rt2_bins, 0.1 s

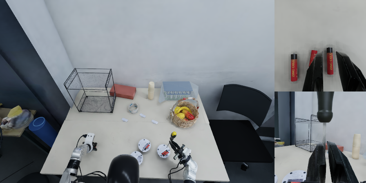R 282 -230 190, 65 65 39, 70 -72 2, 4. L 334 281 30, 61 -11 -79, -18 -98 0, 17. Camera -83 -61 1000, 69 4 -72, 3 -100 -3

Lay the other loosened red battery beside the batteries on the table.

0 128 128 128 128 128 128 255 126 114 138 125 129 122 203
